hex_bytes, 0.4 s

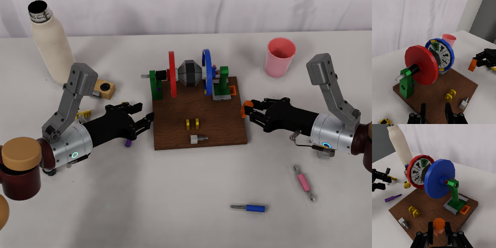R 134 688 449, -77 36 52, 62 24 75, 18. L -85 683 432, 70 37 61, 69 -15 -71, 31. Camera 774, 0 86 51, 100 0 0

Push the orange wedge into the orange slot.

86F9D49946C478E664FFF6D65CE7EDA057807CB8B8
